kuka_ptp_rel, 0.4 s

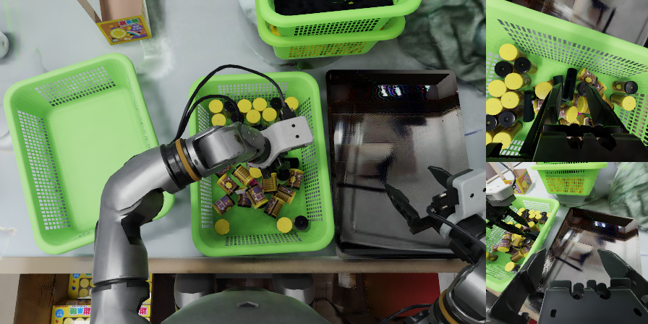R joints 3 -42 -50 -37 6 76 78, 229 -277 170, 73 33 -60, 36 -93 -8, 82. L joints -80 23 -62 13 -65 67 -16, 287 -75 81, 7 -52 -85, -95 -30 10, 34. Camera 145 9 708, 21 -1 -98, 0 -100 1

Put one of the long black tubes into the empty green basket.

L: PTP_REL {A1 1.82, A2 -1.53, A3 -3.30, A4 -0.06, A5 3.62, A6 -3.19, A7 -0.38}
L: GRIP(33.3)
